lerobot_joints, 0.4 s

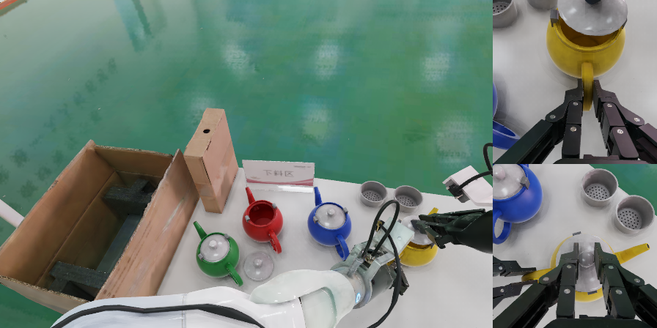R joints 85 -56 -76 49 -76 -42 42, 602 -152 132, 46 44 -77, 69 -73 -1, 17. L joints -61 84 73 -73 168 44 -134, 531 -110 72, 59 -42 -69, -53 -85 6, 12. Camera 204 34 734, 60 29 -75, 30 -95 -13
{"right_j1.pos": 84.6, "right_j2.pos": -55.8, "right_j3.pos": -75.6, "right_j4.pos": 48.7, "right_j5.pos": -76.2, "right_j6.pos": -42.4, "right_j7.pos": 42.0, "right_grip.pos": 17, "left_j1.pos": -61.5, "left_j2.pos": 83.5, "left_j3.pos": 73.1, "left_j4.pos": -72.8, "left_j5.pos": 168.1, "left_j6.pos": 43.5, "left_j7.pos": -134.5, "left_grip.pos": 12}

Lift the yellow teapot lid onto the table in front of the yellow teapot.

{"right_j1.pos": 84.6, "right_j2.pos": -55.3, "right_j3.pos": -75.5, "right_j4.pos": 49.1, "right_j5.pos": -76.1, "right_j6.pos": -42.4, "right_j7.pos": 42.0, "right_grip.pos": 0, "left_j1.pos": -61.5, "left_j2.pos": 83.5, "left_j3.pos": 73.1, "left_j4.pos": -72.8, "left_j5.pos": 168.1, "left_j6.pos": 43.5, "left_j7.pos": -134.5, "left_grip.pos": 0}
